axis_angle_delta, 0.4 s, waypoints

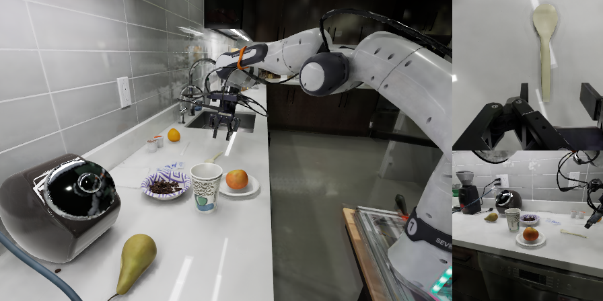R 617 -407 74, 6 42 -91, 99 -16 0, 60. Camera 368 491 422, 22 -89 -40, -97 -26 4

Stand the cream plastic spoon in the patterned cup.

position: 0.0 1.0 -6.1; rotation: -0.16 0.97 -0.19 0.1; gripper: 3.6
